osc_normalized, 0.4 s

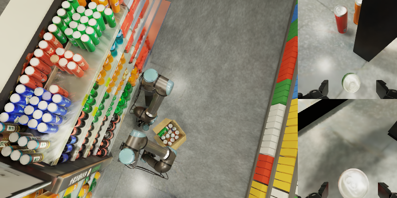R 23 -41 140, 24 -26 -94, -73 -68 0, 87. L -169 295 236, 30 22 -93, 60 -80 0, 87. Camera -128 179 2610, 6 -21 -98, -96 -27 0

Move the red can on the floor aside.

[0.000, 0.003, -0.061, 0.000, 0.000, 0.000, -0.91, 0.000, 0.000, 0.000, 0.000, 0.000, 0.000, -0.99]
